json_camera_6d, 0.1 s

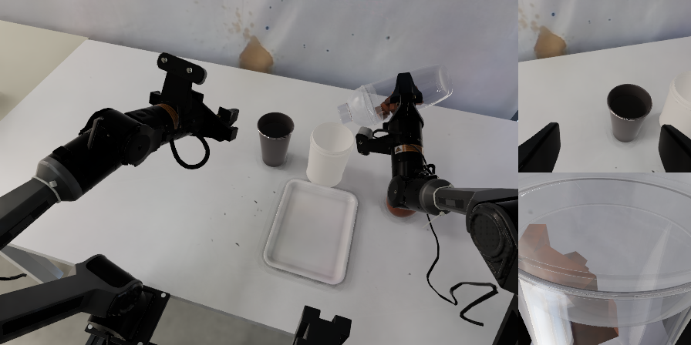R 293 -161 724, 12 -91 41, -31 -42 -85, 84. L -79 -117 636, 44 -32 84, 86 43 -28, 70. Camera 727, 0 -60 -80
{"right": {"position": [0.293, -0.161, 0.724], "rotation": [-0.943, 0.027, 0.333, -0.312, -0.423, -0.850], "gripper": 0.084}, "left": {"position": [-0.079, -0.117, 0.636], "rotation": [0.268, -0.842, -0.468, 0.857, 0.430, -0.284], "gripper": 0.070}}

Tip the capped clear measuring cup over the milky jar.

{"right": {"position": [0.291, -0.160, 0.726], "rotation": [-0.942, 0.027, 0.335, -0.313, -0.429, -0.847], "gripper": 0.072}, "left": {"position": [-0.079, -0.117, 0.636], "rotation": [0.268, -0.842, -0.468, 0.857, 0.430, -0.284], "gripper": 0.070}}
